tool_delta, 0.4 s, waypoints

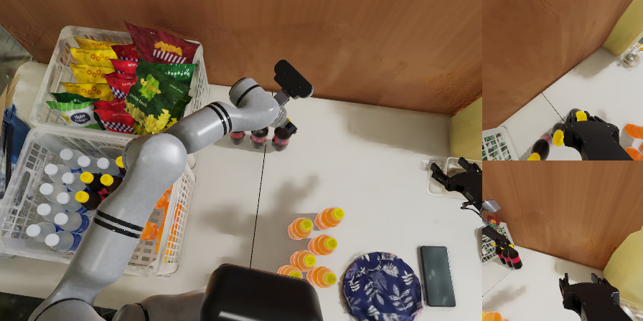R 494 743 219, -15 57 81, 98 -3 20, 64. L 123 815 365, 33 90 27, 64 0 -77, 27. Camera 1008, 0 95 30, 100 0 0

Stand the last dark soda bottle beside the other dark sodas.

L497499512500501500473
